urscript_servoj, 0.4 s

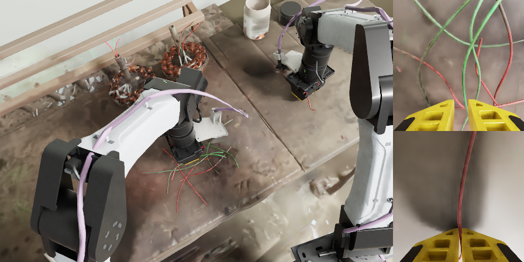R joints -14 123 86 -54 0 -32, 381 -342 14, -2 0 -100, 31 -95 0, 1. L joints -39 122 91 -59 0 46, 312 2 40, 0 0 -100, -99 -10 0, 12. Camera 1 3 714, 47 -5 -88, -30 -95 -10
servoj([-0.2360, 2.1450, 1.5090, -0.9509, 0.0062, -0.5508]) # right
rq_move(252) # right
servoj([-0.6764, 2.1247, 1.5872, -1.0370, -0.0039, 0.7951]) # left
rq_move(222) # left

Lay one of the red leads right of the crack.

servoj([-0.2331, 2.1429, 1.5199, -0.9637, 0.0061, -0.5479]) # right
rq_move(217) # right
servoj([-0.6835, 2.1421, 1.5572, -0.9919, -0.0061, 0.7873]) # left
